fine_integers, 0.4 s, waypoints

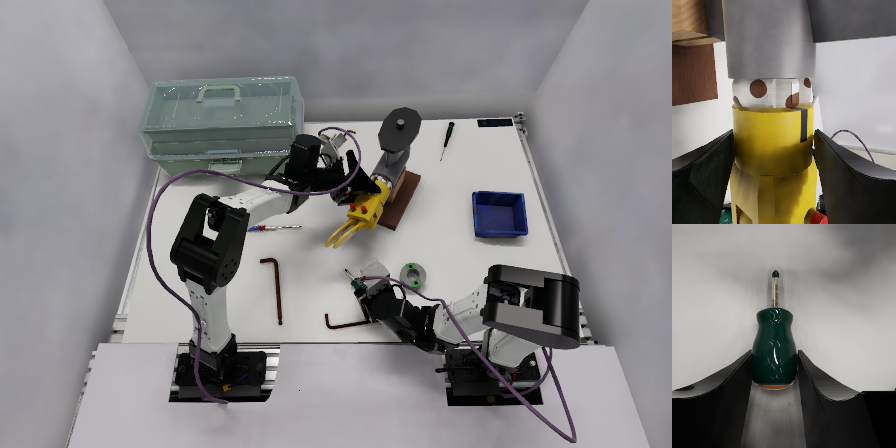R 175 -25 19, 74 51 -43, 58 -82 3, 34. L 375 -44 155, 24 -91 -35, -21 -40 89, 62. Camera -167 25 946, 50 2 -87, -1 -100 -2
17518,-2491,1921,-23109,-7628,-14713,3351,37513,-4423,15494,19438,-541,3826,6206

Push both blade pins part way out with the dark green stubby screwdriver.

18121,-3131,1734,-23467,-7320,-15217,5204,37108,-4552,15722,22432,-1959,5399,5722
